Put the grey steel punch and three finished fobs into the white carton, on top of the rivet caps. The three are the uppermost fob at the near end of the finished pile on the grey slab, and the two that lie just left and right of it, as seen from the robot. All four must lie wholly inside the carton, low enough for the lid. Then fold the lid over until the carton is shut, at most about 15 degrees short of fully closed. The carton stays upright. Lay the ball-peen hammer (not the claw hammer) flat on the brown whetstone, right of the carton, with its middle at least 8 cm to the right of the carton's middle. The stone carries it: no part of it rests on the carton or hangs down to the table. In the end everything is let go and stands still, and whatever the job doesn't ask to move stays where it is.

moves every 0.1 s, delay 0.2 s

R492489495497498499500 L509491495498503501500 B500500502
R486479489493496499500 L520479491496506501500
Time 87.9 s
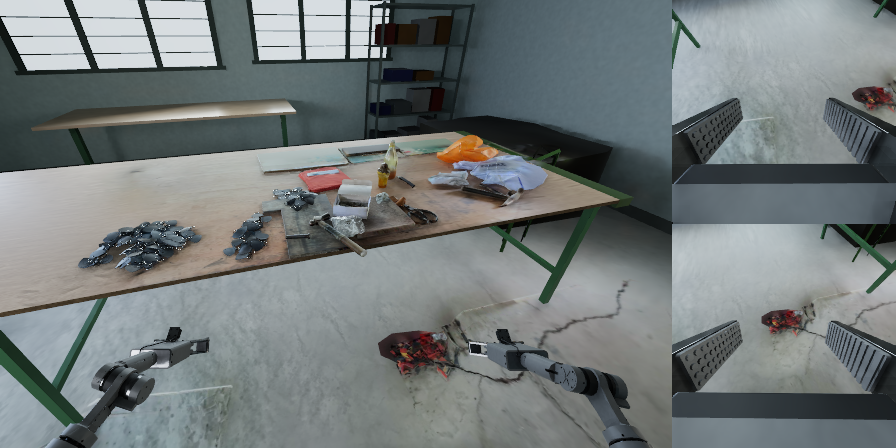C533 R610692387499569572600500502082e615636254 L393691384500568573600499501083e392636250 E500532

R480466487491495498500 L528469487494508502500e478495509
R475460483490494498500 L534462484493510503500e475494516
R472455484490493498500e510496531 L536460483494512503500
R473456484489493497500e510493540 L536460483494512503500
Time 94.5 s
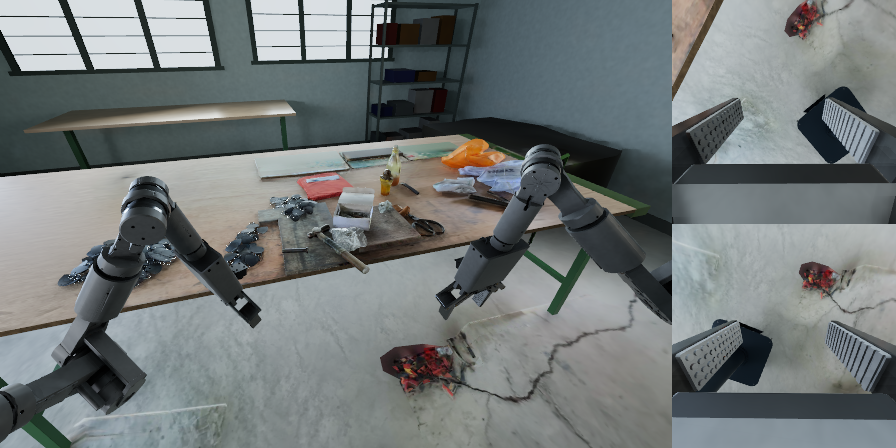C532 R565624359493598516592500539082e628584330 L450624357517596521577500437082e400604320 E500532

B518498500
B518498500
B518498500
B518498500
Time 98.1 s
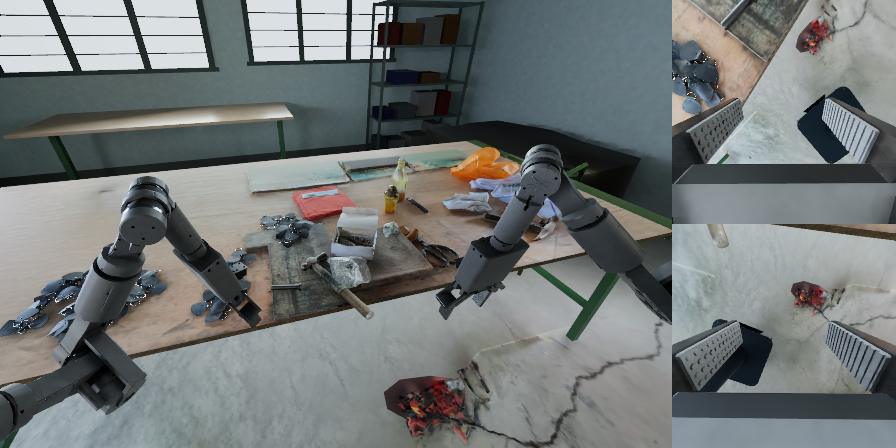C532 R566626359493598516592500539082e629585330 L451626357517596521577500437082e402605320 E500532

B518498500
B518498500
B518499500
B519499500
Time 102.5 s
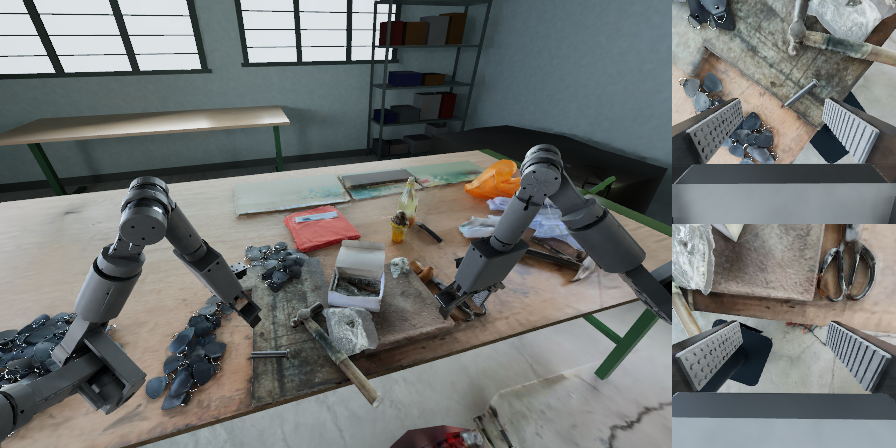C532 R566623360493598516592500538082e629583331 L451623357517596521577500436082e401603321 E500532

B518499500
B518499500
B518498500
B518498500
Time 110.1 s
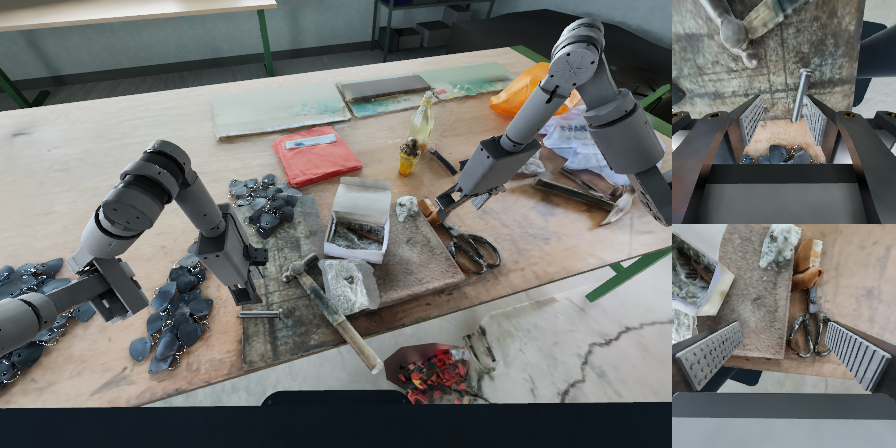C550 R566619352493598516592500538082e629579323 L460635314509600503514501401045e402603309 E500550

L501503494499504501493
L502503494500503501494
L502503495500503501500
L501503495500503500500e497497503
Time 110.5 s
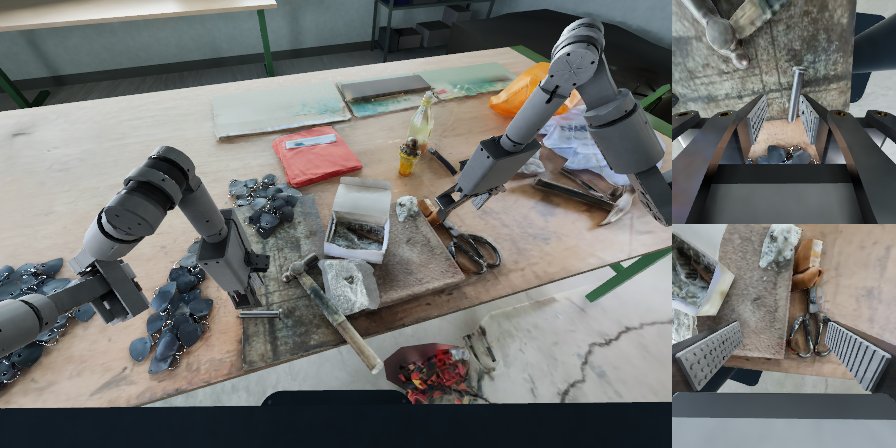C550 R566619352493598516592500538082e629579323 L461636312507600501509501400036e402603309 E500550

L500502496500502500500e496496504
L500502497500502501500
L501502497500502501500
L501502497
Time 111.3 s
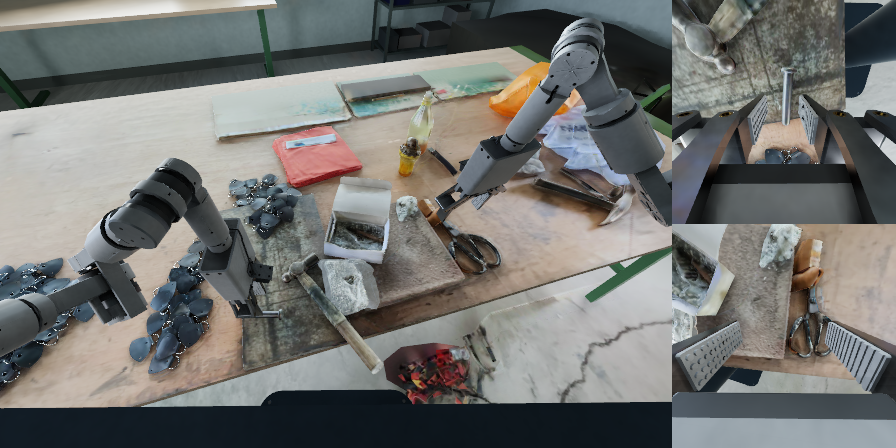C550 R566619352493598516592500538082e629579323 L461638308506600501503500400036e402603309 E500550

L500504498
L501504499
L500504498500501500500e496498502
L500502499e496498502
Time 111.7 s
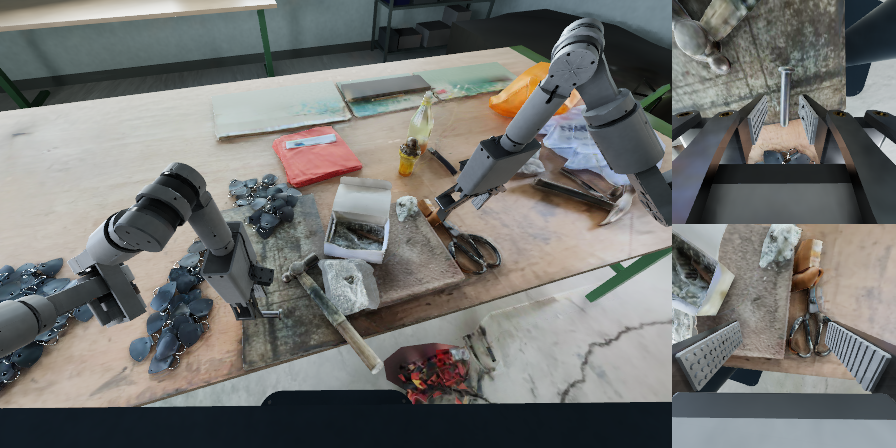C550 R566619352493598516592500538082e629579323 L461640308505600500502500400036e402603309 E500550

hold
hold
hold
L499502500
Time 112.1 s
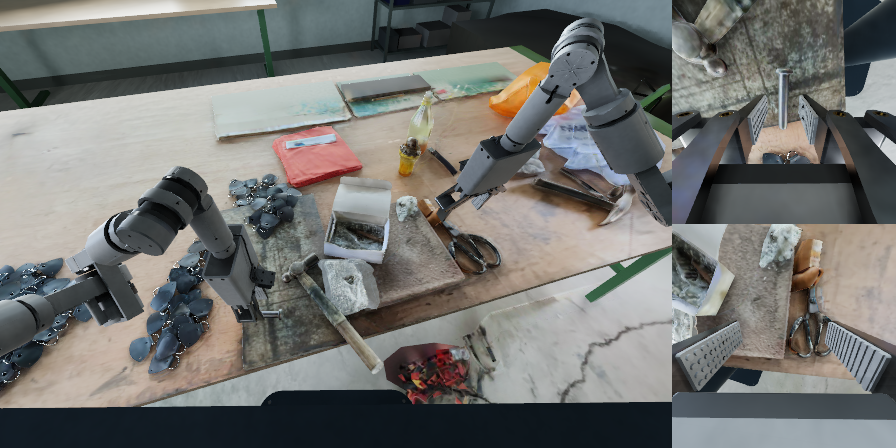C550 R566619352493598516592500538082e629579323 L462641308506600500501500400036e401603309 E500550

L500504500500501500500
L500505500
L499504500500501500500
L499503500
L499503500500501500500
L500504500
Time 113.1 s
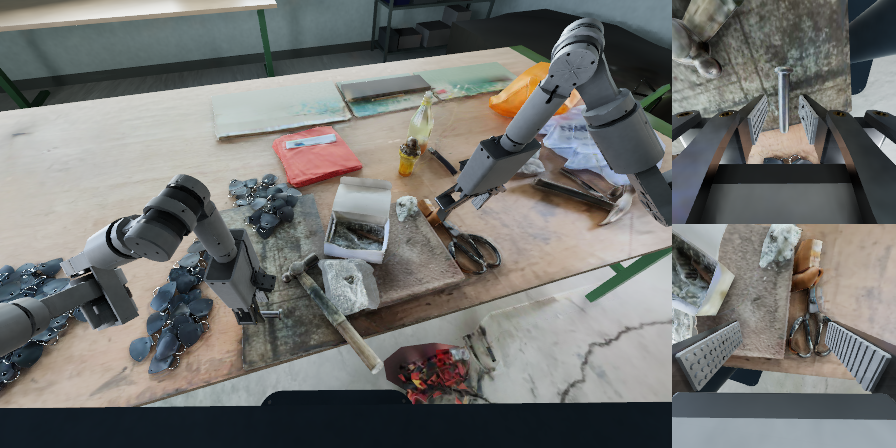C550 R566619352493598516592500538082e629579323 L461644308506600500498500400036e399604308 E500550

L500504500
L499505500
L500505500
L500503500
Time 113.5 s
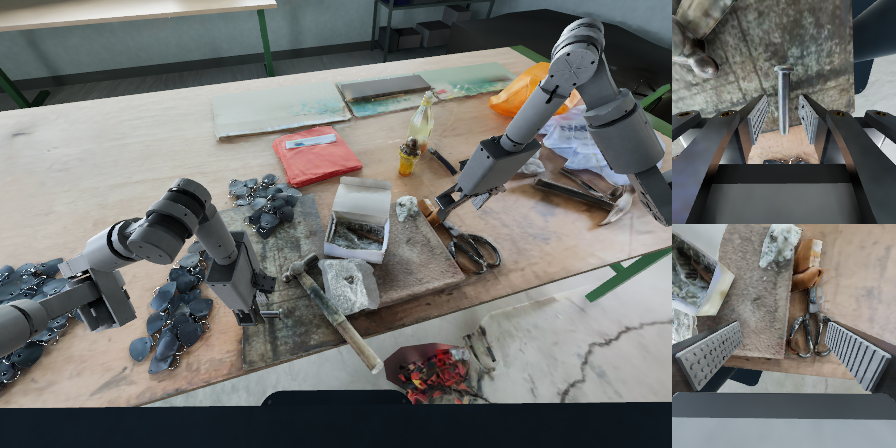C550 R566619352493598516592500538082e629579323 L461646308506600500498500400036e398605307 E500550

L500503500
L500504500
L499504500
L499504500
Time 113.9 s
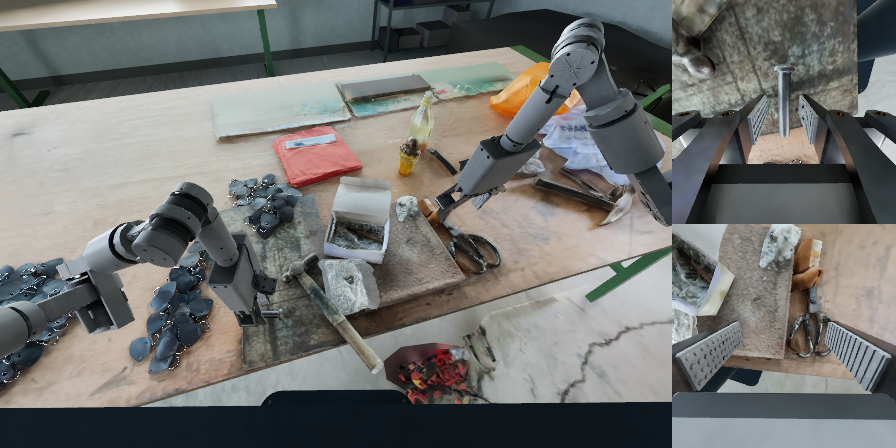C550 R566619352493598516592500538082e629579323 L461647308506600500498500400036e397605306 E500550

L500504500
L500504500
L500504500
L500503500e502505495
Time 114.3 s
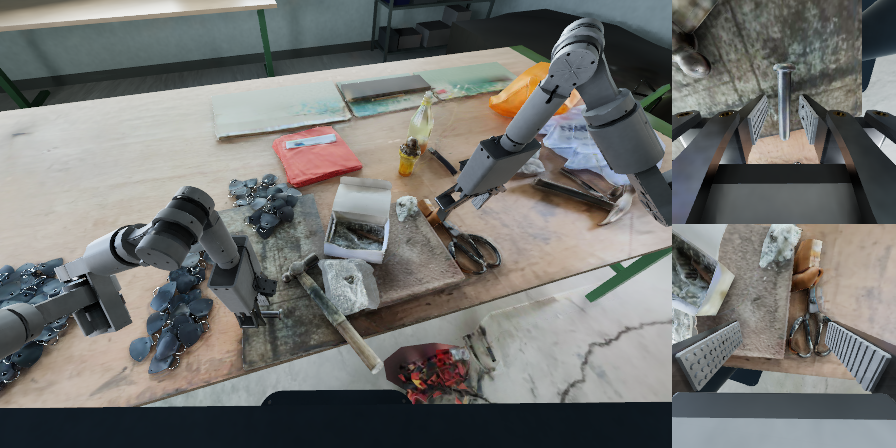C550 R566619352493598516592500538082e629579323 L461649308506600500498500400036e397606305 E500550

L500503500e502505495
L501503499
L500502500
L500503500
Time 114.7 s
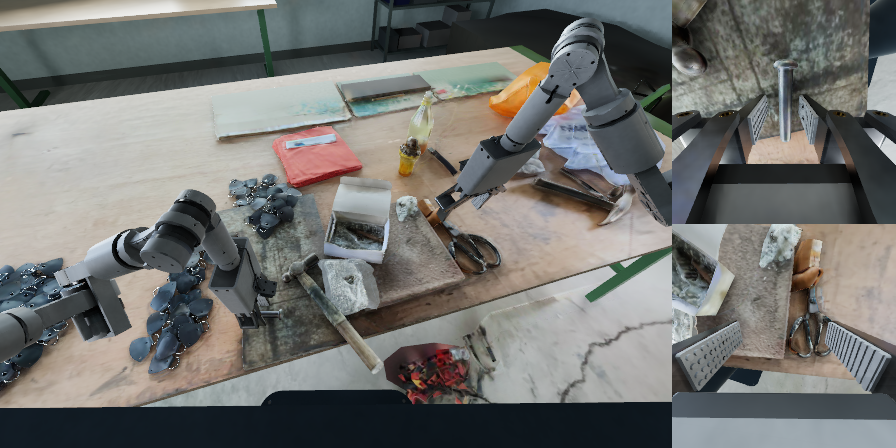C550 R566619352493598516592500538082e629579323 L461650308506600500498500400036e396607304 E500550

L500503500
L499503500
L500503500
L500500500
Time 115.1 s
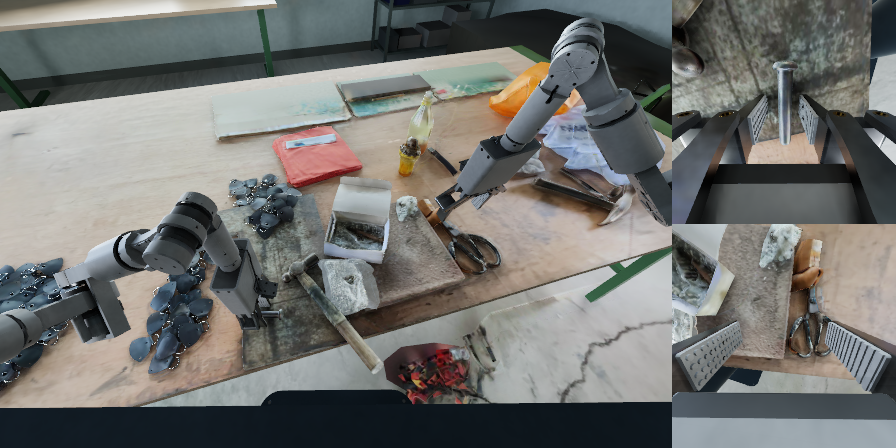C550 R566619352493598516592500538082e629579323 L461651308506600500498500400036e396607304 E500550

L500500500
L500500500
L500499500
hold
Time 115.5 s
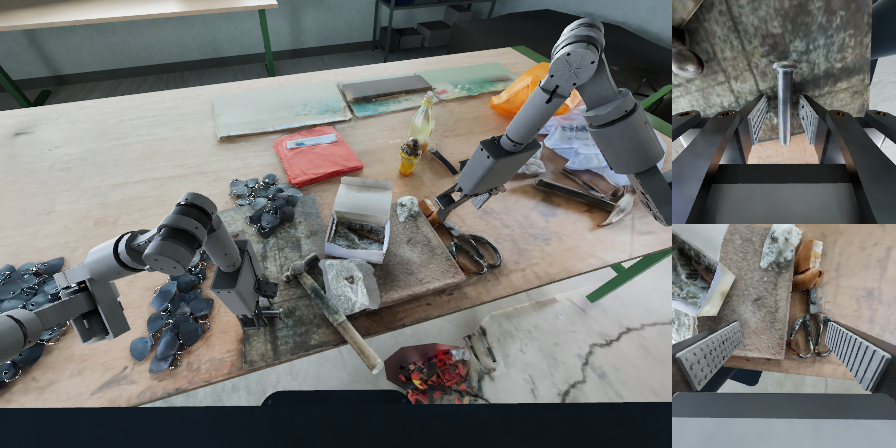C550 R566619352493598516592500538082e629579323 L461651308506600500498500400036e396607304 E500550

L500498500
L500497500
L500499500500500500464
L500500500500500500464
L500500500500500500476
L500500500500500500482
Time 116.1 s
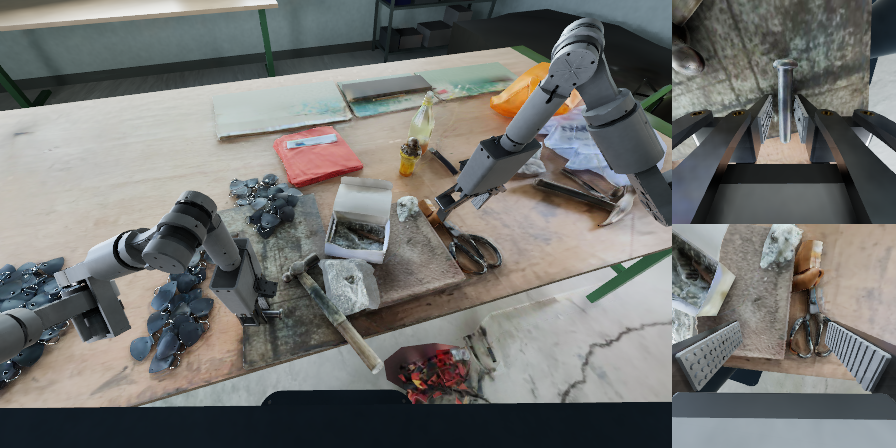C550 R566619352493598516592500538082e629579323 L461650308506600500498500400019e396607304 E500550

L500500500500500500482
L500500500500500500482
L501487500
L501474501
L512469512
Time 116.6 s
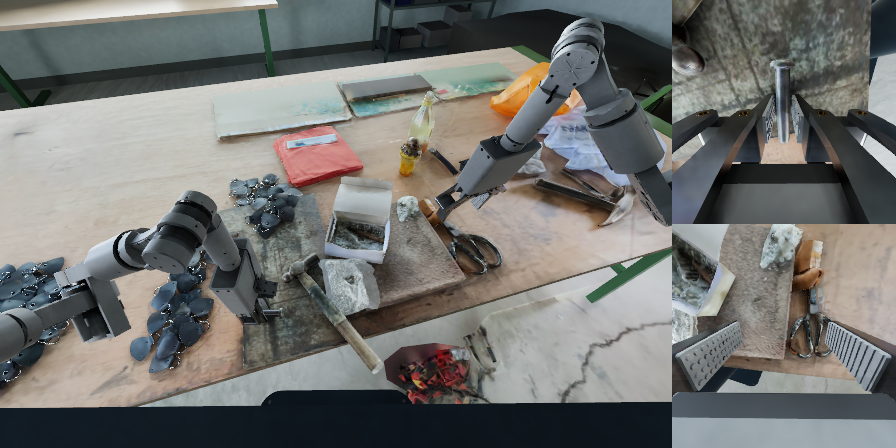C550 R566619352493598516592500538082e629579323 L460648308505600499498499400019e399606306 E500550

L523468521502501499490
L530468528503501499490
L533470531503501499490
L534469532503502500490
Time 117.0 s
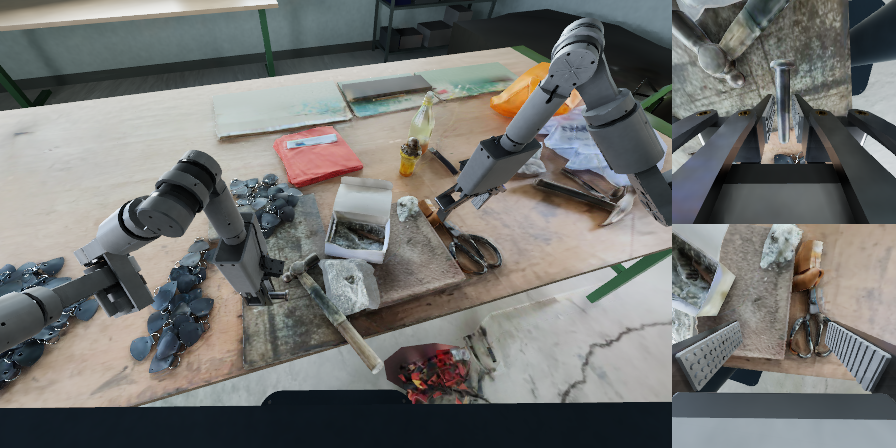C550 R566619352493598516592500538082e629579323 L469635315506600501497501400019e408597314 E500550

L533469532502502500490e523457526
L528474527502501499490e515460522
L522478524
L516486517502501500490
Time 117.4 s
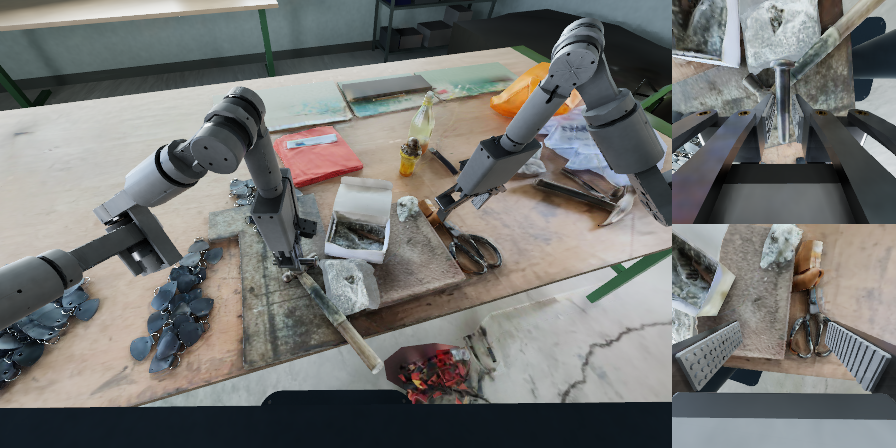C550 R566619352493598516592500538082e629579323 L483622328507600504495504400019e418584322 E500550

L511493511
L510495509e502483507
L506497506e498483508
L505499507501501500490
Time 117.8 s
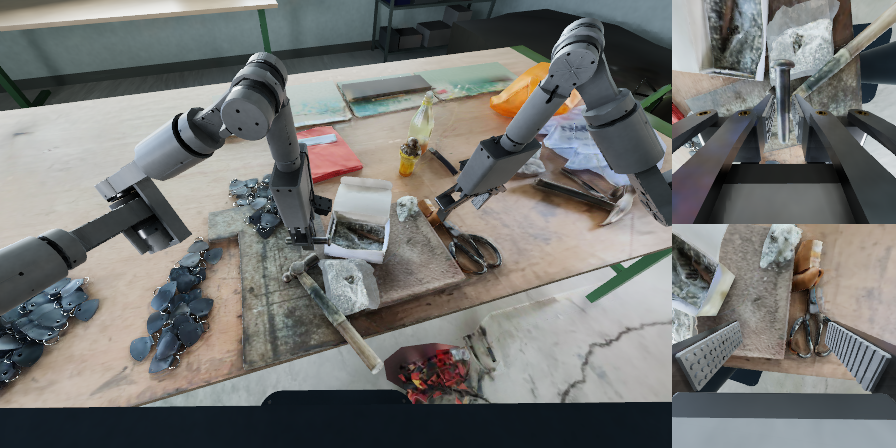C550 R566619352493598516592500538082e629579323 L489619333508600505494505400019e422576326 E500550

L508500509502501500490
L510501510502501500490
L507501506
L506503506501501500490e499489504
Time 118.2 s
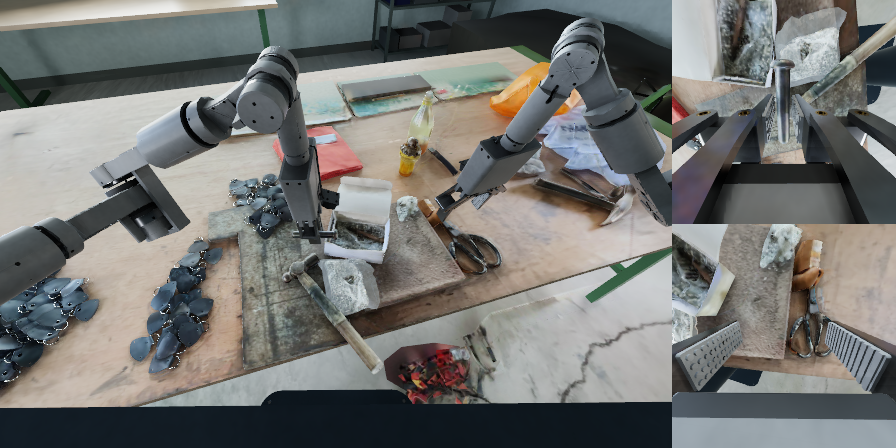C550 R566619352493598516592500538082e629579323 L491618337508599507493507401019e422571328 E500550

L508505508e499488505
L507505510502501501490
L506503506
L506504506501501500490
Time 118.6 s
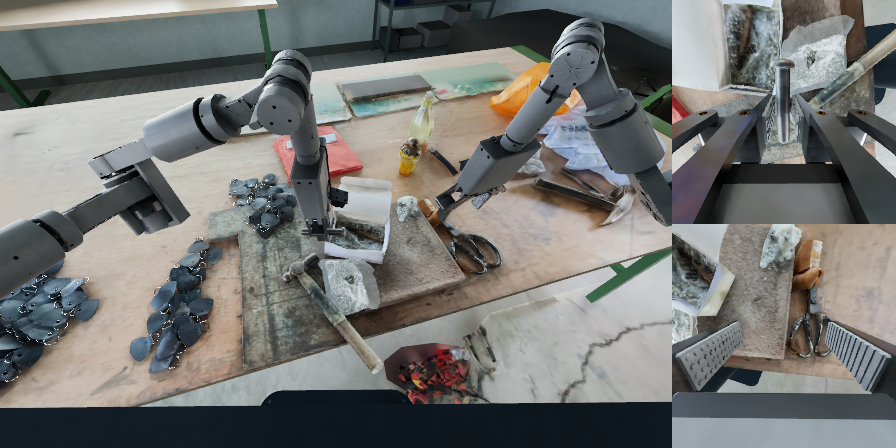C550 R566619352493598516592500538082e629579323 L495620341507599509492509401019e423568328 E500550

L508506508
L508507508501501500490e501492502
L506504506e498491504
L505504507502501500490
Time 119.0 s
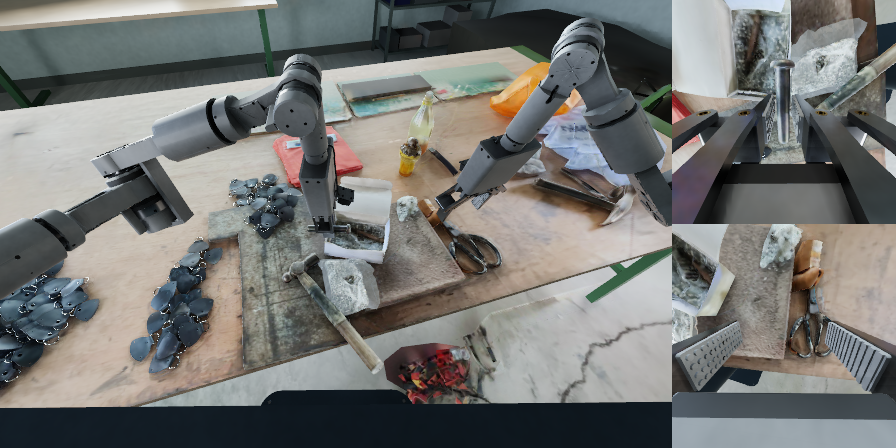C550 R566619352493598516592500538082e629579323 L499622343509599509490510401019e425567328 E500550

L507506508
L508506508501501500490
L506504505
L506504505501501500490e501492502
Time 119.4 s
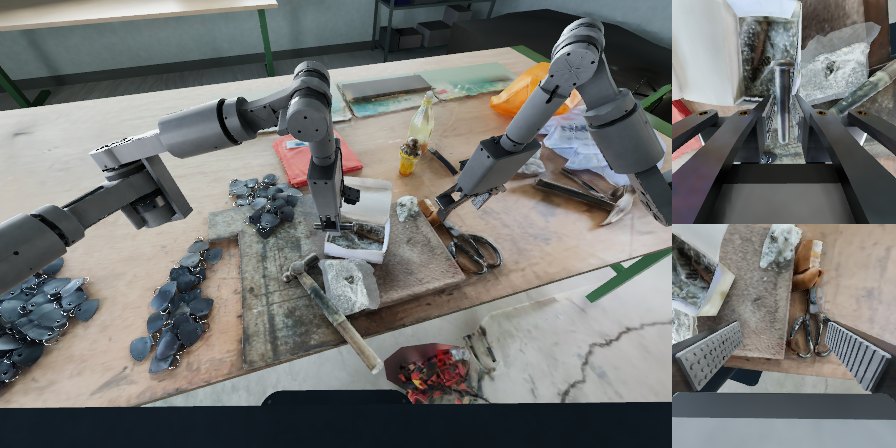C550 R566619352493598516592500538082e629579323 L501624347509599512489512401019e426565329 E500550

L508506508502501500490e502491502
L508506509502502500490
L505505506
L505505506501500500490
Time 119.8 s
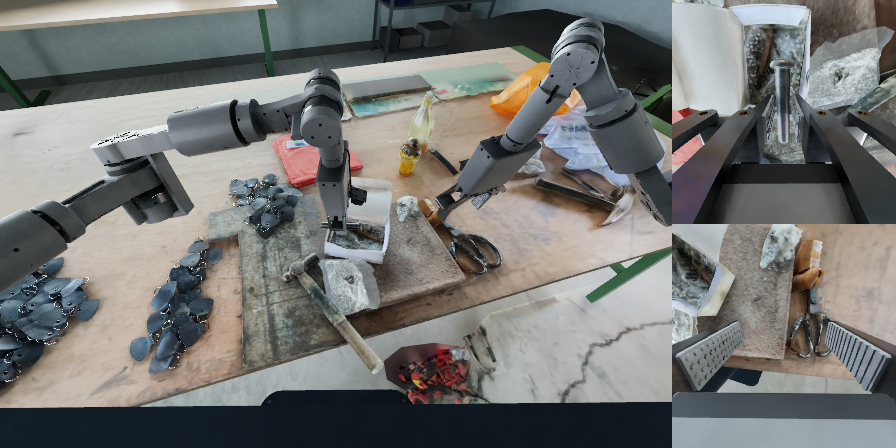C550 R566619352493598516592500538082e629579323 L504626350509599513488514402019e428563329 E500550

L507505507502501500490
L507505506e504492501
L507505506e503490502
L505504506501501500490
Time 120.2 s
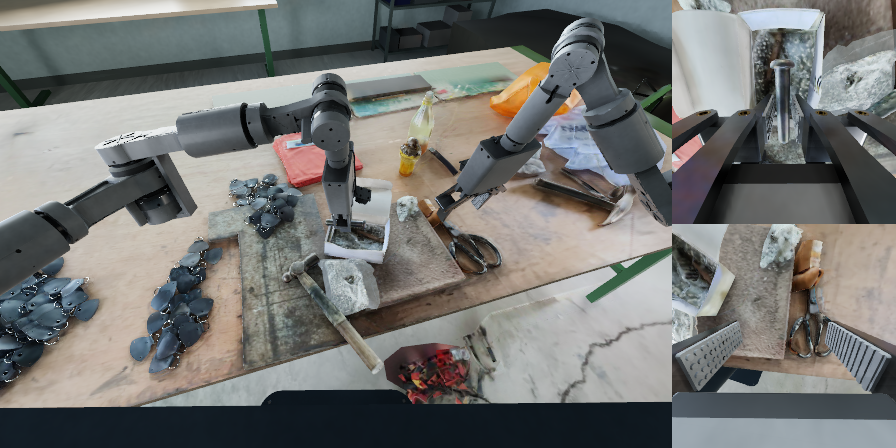C550 R566619352493598516592500538082e629579323 L508629352510598515486516402019e429562328 E500550

L505503505
L505504505501500500490
L504503505
L504503503501501500490e502493501
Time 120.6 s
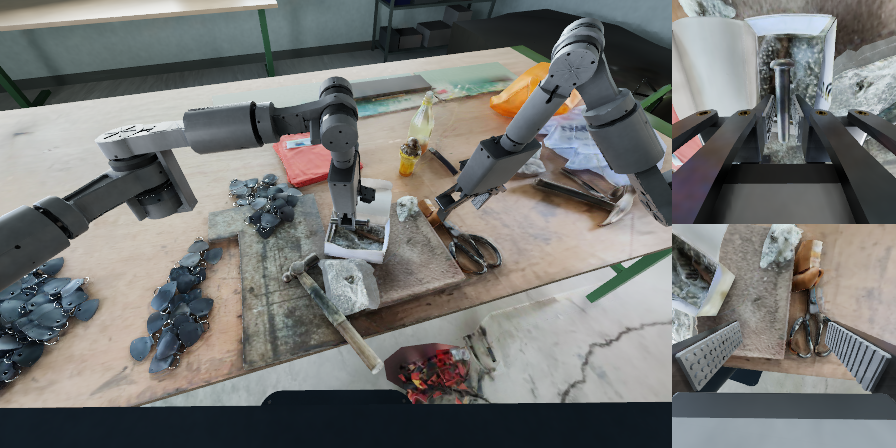C550 R566619352493598516592500538082e629579323 L510630355510598516486517402019e431560329 E500550

L504503503e501491502
L501502504
L502502504
L502502503501501500490
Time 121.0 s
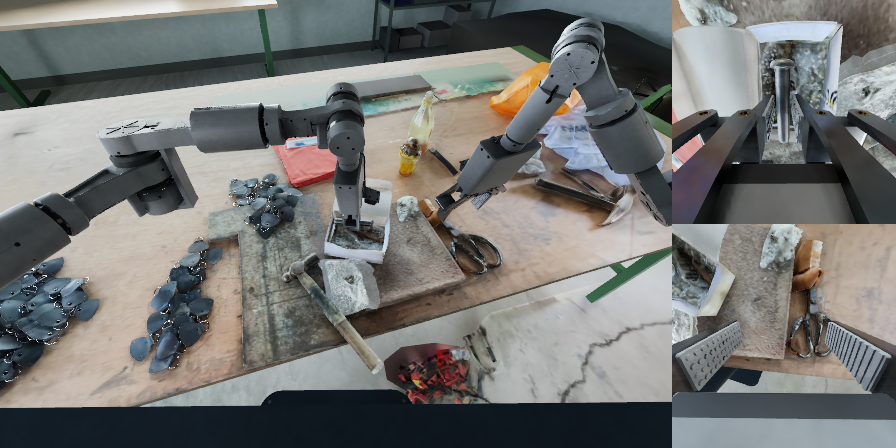C550 R566619352493598516592500538082e629579323 L511631357510598517485518403019e432559328 E500550

L502502502
L503502502
L503502503e502492501
L503502502e502491501
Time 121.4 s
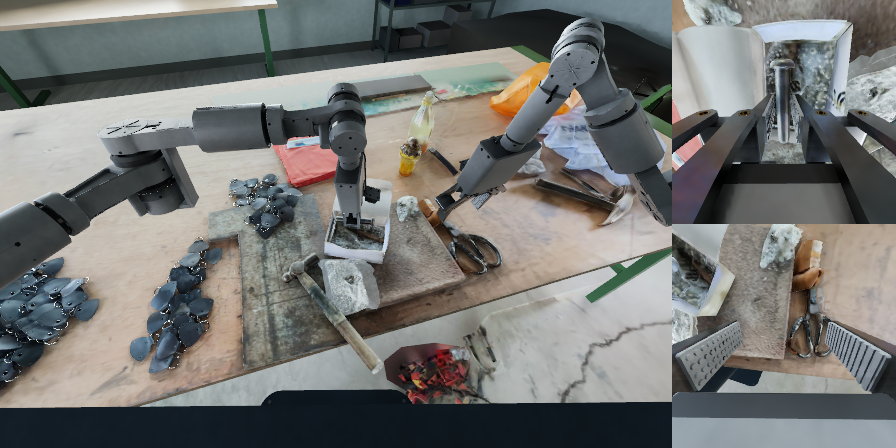C550 R566619352493598516592500538082e629579323 L512632358510598518485519403019e433558328 E500550

L502502503
L502502503501501500490
L503502502
L502502502
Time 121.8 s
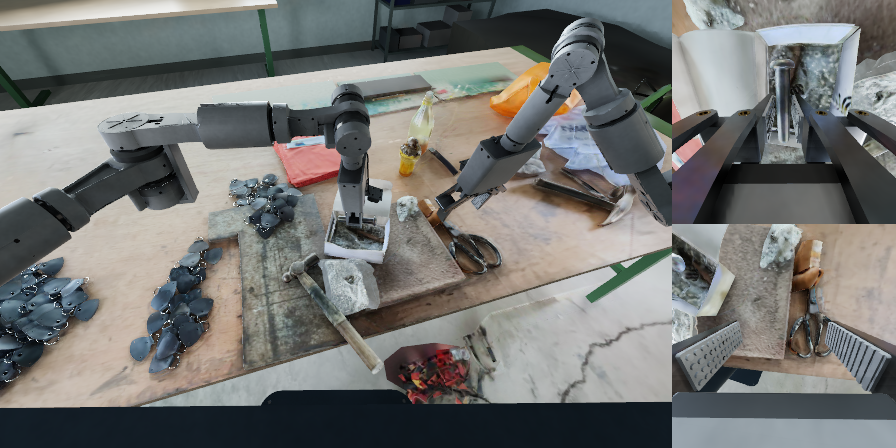C550 R566619352493598516592500538082e629579323 L513632359511598518484520403019e434556328 E500550

L501501501e501493501
Le500493501
hold
hold
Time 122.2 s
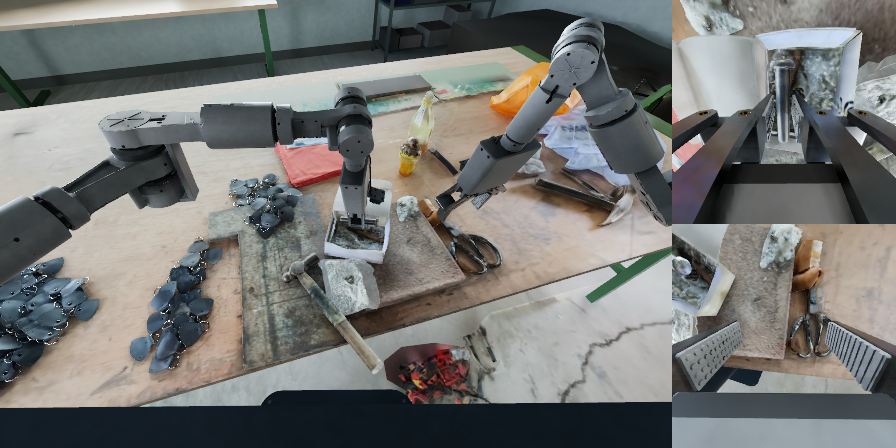C550 R566619352493598516592500538082e629579323 L515633359511598518483520403019e435555328 E500550

hold
hold
hold
L500502500
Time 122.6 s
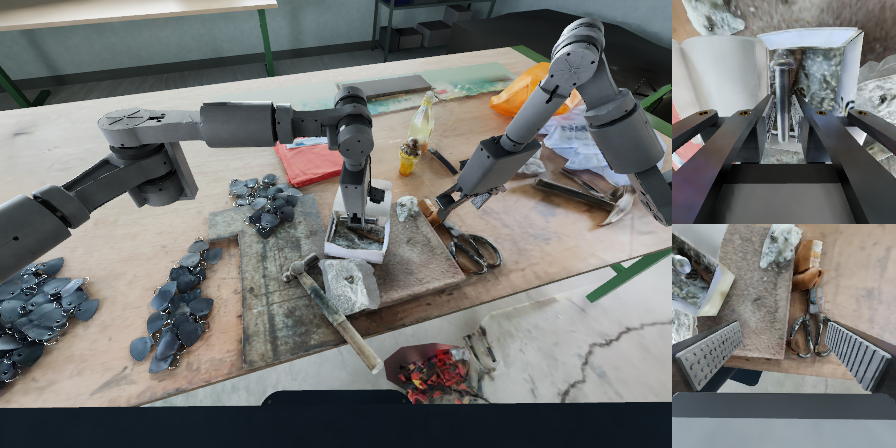C550 R566619352493598516592500538082e629579323 L514633359511598518483520403019e435555328 E500550

L500504500
L500505500
L500505500
L500503500
L500503500e500494501
L500504500e500494501
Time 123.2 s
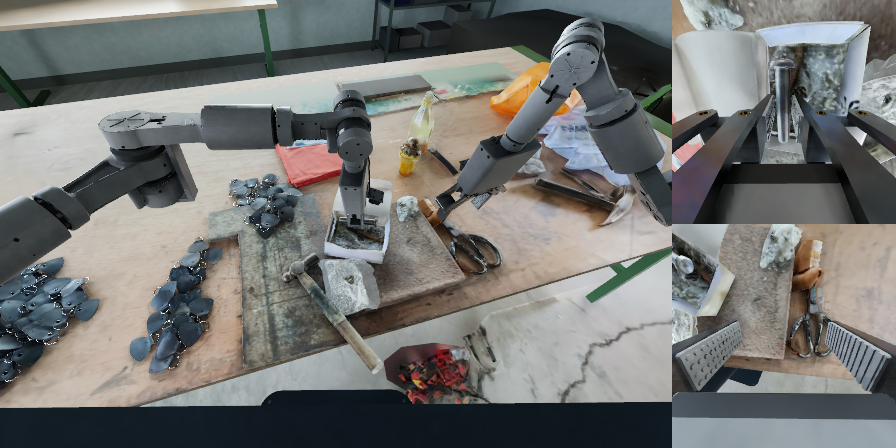C550 R566619352493598516592500538082e629579323 L514635359511598518484520403019e434555328 E500550

L499504501
L500504501
L500504500
L500504500
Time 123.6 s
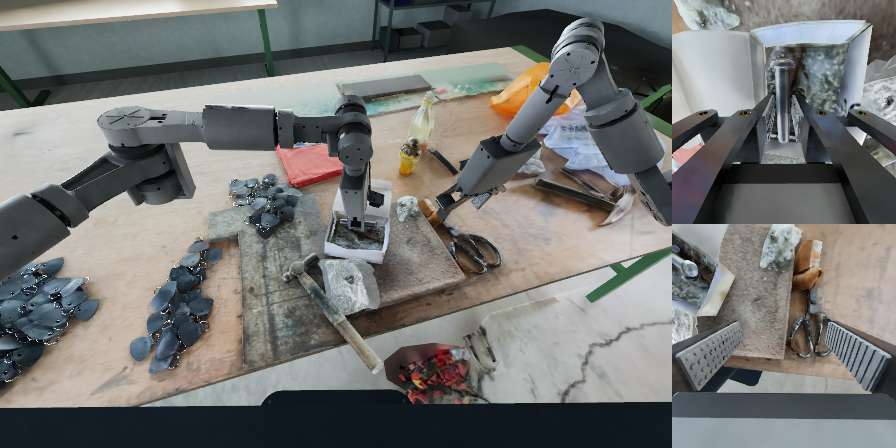C550 R566619352493598516592500538082e629579323 L515636359511598518484520403019e435555328 E500550

L500504500
L500504500e499495501
L499505500e499495501
L499503500
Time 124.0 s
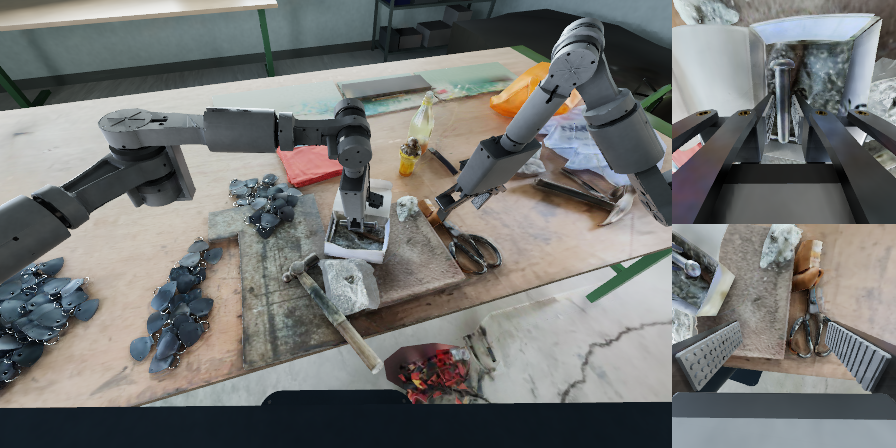C550 R566619352493598516592500538082e629579323 L515638359511598518483520403019e435555328 E500550

L500503500
L500504500
L500504500
L500505500
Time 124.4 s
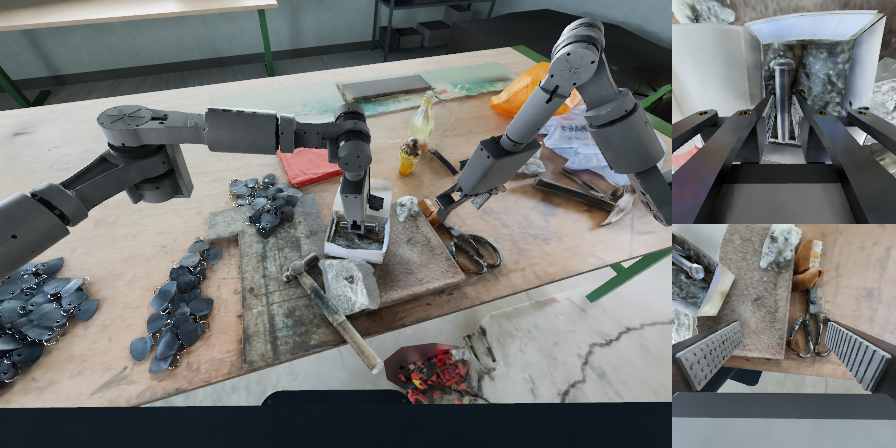C550 R566619352493598516592500538082e629579323 L515639359511598518483520403019e435554328 E500550

L499504500
L500503500e500495501
L500504500e501494501
L499504501
